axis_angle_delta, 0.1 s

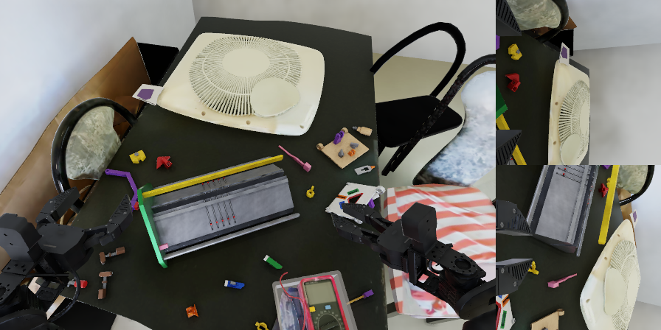R 395 -178 146, 75 41 -52, 50 -86 4, 31. L 482 338 230, 92 -27 -27, -28 -96 -1, 108. Camera 142 78 750, 57 -8 -82, -13 -99 0

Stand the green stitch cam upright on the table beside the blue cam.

right position: -1.5 3.1 -1.6; rotation: -0.23 0.62 0.75 4.0; gripper: 3.1
